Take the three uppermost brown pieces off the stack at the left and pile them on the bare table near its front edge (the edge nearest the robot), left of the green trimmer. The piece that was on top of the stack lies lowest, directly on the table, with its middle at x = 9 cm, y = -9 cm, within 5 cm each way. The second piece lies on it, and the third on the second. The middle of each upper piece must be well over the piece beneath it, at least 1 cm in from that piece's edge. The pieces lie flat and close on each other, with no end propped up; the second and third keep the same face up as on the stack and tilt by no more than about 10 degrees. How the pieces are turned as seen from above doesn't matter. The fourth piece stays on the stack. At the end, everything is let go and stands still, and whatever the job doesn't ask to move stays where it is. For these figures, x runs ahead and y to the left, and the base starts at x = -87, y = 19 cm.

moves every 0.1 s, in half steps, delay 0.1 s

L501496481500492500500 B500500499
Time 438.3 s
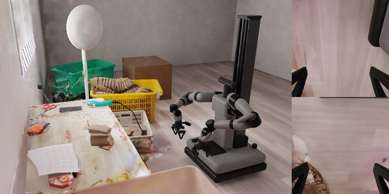C520 R566776771503600497538496408089e596718850 L599774685500600498592501540089e669685658

L506492459500482500500
L511486437500470500500
L519486423499462497500
L514492445499472497500e512474507
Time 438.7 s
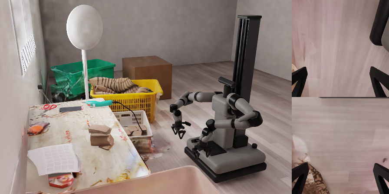C520 R566776771503600497538496408089e596718850 L599771679499600499586501551089e671683659

L515490448499476497500e511472509
L512480440500474500500
L505474431497474503500
L516478429497472501500
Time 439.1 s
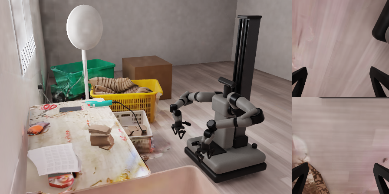C520 R566776771503600497538496408089e596718850 L601768668500600499575501566089e674678660

L521478433500470500500
L519478432498472499500
L521478433498472499500
L523474434500470500500
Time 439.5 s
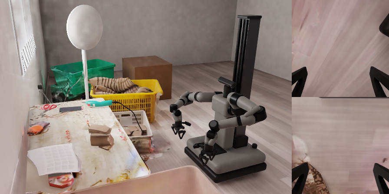C520 R566776771503600497538496408089e596718850 L604764656500600499563501578089e678675661

L525474435500472500500
L524472436500472500500
L528470438501468498500
L526470442501470498500
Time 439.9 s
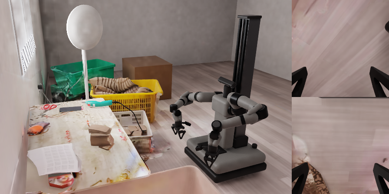C520 R566776771503600497538496408089e596718850 L607760645500600499550501587089e680673662

L526468442500472500500
L528466442502470501500
L527466444500472500500
L534458438500468500500
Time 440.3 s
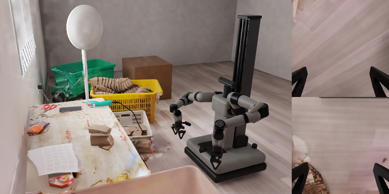C520 R566776771503600497538496408089e596718850 L612753632500600498529502596089e682671663

L539450432502462501500
L545440423500458500500
L544438430502458501500
L541436437502460501500
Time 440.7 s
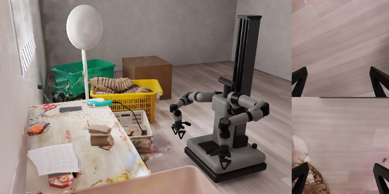C520 R566776771503600497538496407089e596718850 L619743619501600499504501600089e682669663

L542432440500458500500
L537428446499460502500
L535426452501462503500
L533418457501460503500
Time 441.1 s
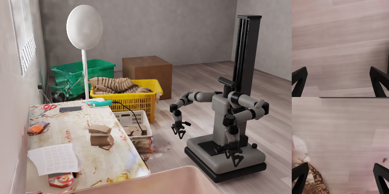C520 R566776771503600497538496407089e596718850 L627729606501600499476501597089e681667664

L528414464501460503500
L519410475500464504500e438448535
L505396483500466506500
L486380486494476508500
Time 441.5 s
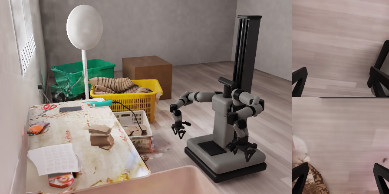C520 R566776771503600497538496408089e596718850 L637716599504600502449501586089e672662667

L479384493492482508500e375458567
L476398501495492507500
L471404503496502505500e444456531
L480404502
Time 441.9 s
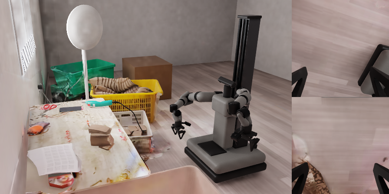C520 R565776771503600497538496407089e597718850 L637698597502600499439502579089e654654677

R503494499 L490408502496502505500
R500496500 L496438500503498503500
L497438501506498502500
R505504498 L502430501499500502500
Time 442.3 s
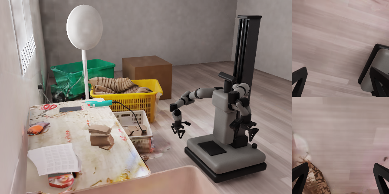C520 R565775771502600497538496407089e599715848 L635685598501600498440502580089e651644679

R504506500 L496442500504500502500
R502508501 L498436499
R502508501 L502430501499500502500
R503508499 L498442499504498502500
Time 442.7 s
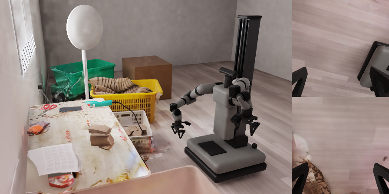C520 R565775771503600497537496407089e601713846 L635676598501600498440502580089e650635679

R503508499 L496436500
R504508502 L499430502499500502500
R504508500 L500444500504498502500
R503508499 L498468499
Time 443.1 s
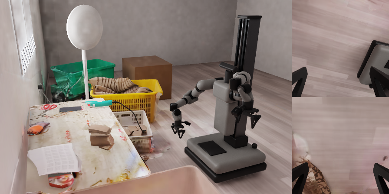C520 R565775771502600497537496407089e604710843 L635665597500600497440502580089e650626679

R504508500 L500488500
R502510501 L499494502
R501516503 L500496500
R501516503
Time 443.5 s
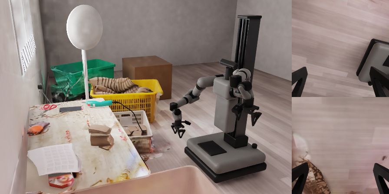C520 R565774771503600497537496407089e606708841 L635662597501600499440502580089e650622679

R502508501
hold
hold
hold
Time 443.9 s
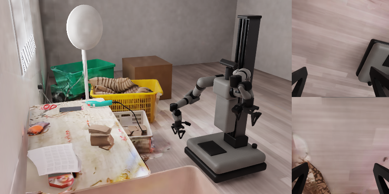C520 R565776771503600497537496407089e606709840 L635662597501600499440501580089e650622679

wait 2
B505501494
B510503489
B514504485
B517506482
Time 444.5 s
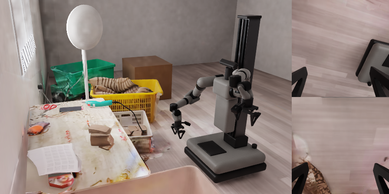C520 R564776772503600497537496407089e606709840 L633662597500600499440501580089e648622678

B518506482
B518506482
B518506482
B518507482
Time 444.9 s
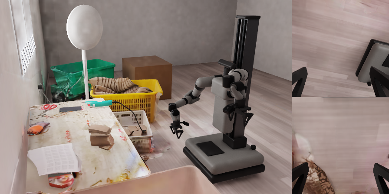C520 R561776773503600497533496406089e606709840 L622662596500600499443501583089e641622676

B518507482
B518507482
B518507482
B518507482
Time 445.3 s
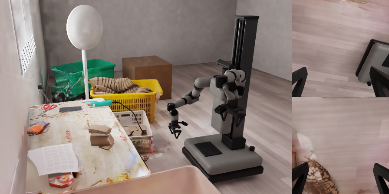C520 R558776773503600497529496404089e605709839 L612662594500600499447501585089e634622674

B518507482
B518506482
B518506482
B518506482
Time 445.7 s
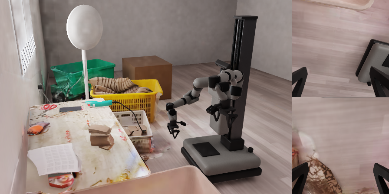C520 R555776774502600497525496403089e604709838 L602662593500600499450501587089e627622672

B518507482
B518507481
B518507482
B518507482
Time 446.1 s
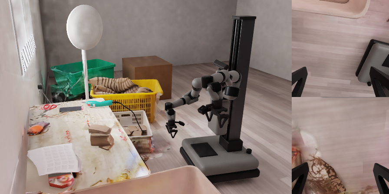C520 R551776775502600497522496402089e603709837 L591662592500600499454501589089e620622670

B518507482
B518507482
B518507482
B518507481
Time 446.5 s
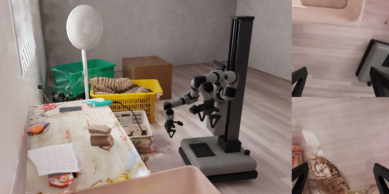C520 R548776776502600497518496402089e602709836 L581662592500600499457501590089e612622669

B518506481
B518506482
B518506482
B518507482
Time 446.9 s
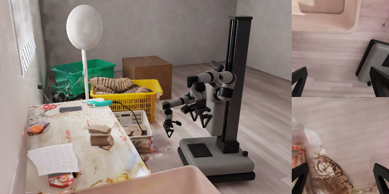C520 R545776778502600496514496401089e602709835 L572662592500600499460501592089e606622668

B518507482
B517507482
B517507482
B517507482
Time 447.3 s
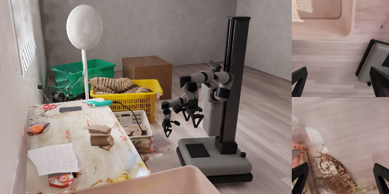C520 R542776779502600496510496401089e601709834 L560662593500600499464501593089e597622667

B518507482
B518507482
B518507482
B518507482
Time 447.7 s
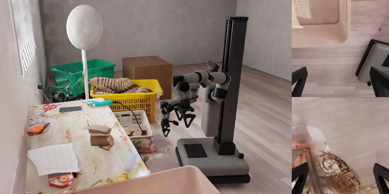C520 R539776781502600496506496400089e600709833 L550662594500600499468501595089e590622666

B518507482
B517506482
B517506482
B517506482
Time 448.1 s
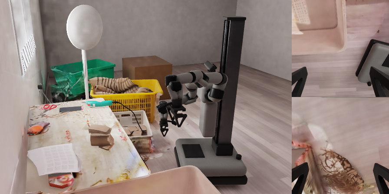C520 R536776782502600496503496400089e599709833 L541662595500600499471501596089e583622666

B518506482
B518506482
B518506482
B518506482
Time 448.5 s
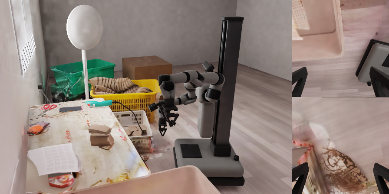C520 R533776784501600496498496400089e598709832 L530662597500600499475501597089e575622666

B518505481
B519505482
B519505482
B519505482
